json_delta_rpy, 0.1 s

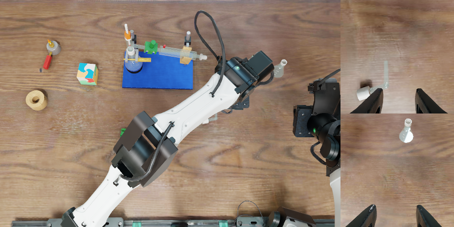R 283 -302 196, 64 0 -77, 0 -100 0, 38. L 350 -132 91, 22 -7 -97, -4 -100 7, 32. Camera 31 33 906, 32 -1 -95, -1 -100 1

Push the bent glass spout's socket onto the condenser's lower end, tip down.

{"left": {"position": {"x": 0.2, "y": -0.3, "z": 1.0}, "grip": 0.33}}
